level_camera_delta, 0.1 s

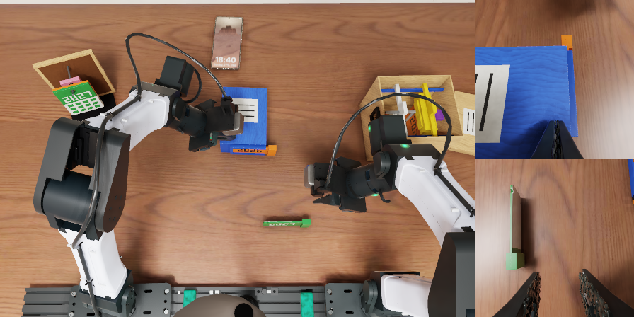R 165 805 210, -58 81 1, -1 -2 100, 30. L -19 810 341, 71 70 -2, -5 2 -100, 0. Camera 883, 0 94 34, 100 0 0

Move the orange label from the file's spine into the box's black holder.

R484492543500505501501 L491527490492498509500
